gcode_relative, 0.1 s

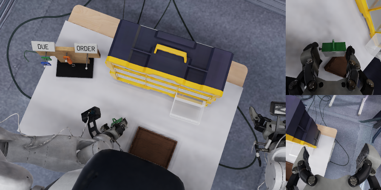R 459 -337 321, 80 23 -56, 28 -96 0, 120. L 246 113 73, 52 -6 -85, 65 -62 44, 64. Camera 204 -8 1376, 14 5 -99, 36 -93 0

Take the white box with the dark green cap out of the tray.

T2 G91 G1 X0.8 Y6.6 Z-0.1 A2.0 B-2.3 C-2.6 S22.9
